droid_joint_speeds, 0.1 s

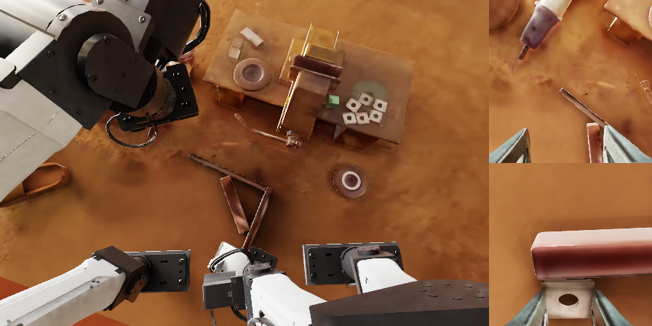R joints 95 107 30 -13 1 32, -16 -18 12, 1 1 -100, 89 -45 0, 32. L joints -29 80 77 -69 -17 -41, 281 128 306, 39 11 -92, 25 -97 -1, 50. Camera 82 11 650, 27 -2 -96, -4 -100 1

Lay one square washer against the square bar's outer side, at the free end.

[-0.05, 0.07, 0.02, 0.03, 0.00, -0.06, 1.00, 0.00, 0.00, 0.00, 0.00, 0.00, 0.00, 0.49]
